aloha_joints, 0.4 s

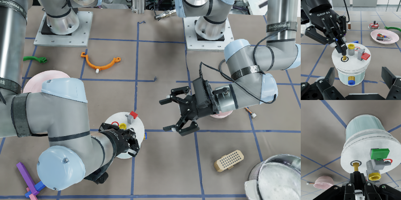R joints 100 -41 46 -67 -64 39, 632 -13 168, -51 36 -78, -59 -81 1, 15. L joints -81 -111 -111 -55 26 98, 580 85 192, 9 -89 -44, -99 -10 1, 88. Camera 876 14 801, -50 5 -86, 1 100 5
[-1.422, -1.944, -1.930, -0.966, 0.459, 1.706, 1.00, 1.741, -0.715, 0.801, -1.165, -1.125, 0.675, 0.17]

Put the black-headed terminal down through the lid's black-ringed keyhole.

[-1.422, -1.944, -1.930, -0.966, 0.459, 1.706, 1.00, 1.741, -0.712, 0.826, -1.191, -1.125, 0.675, 0.00]
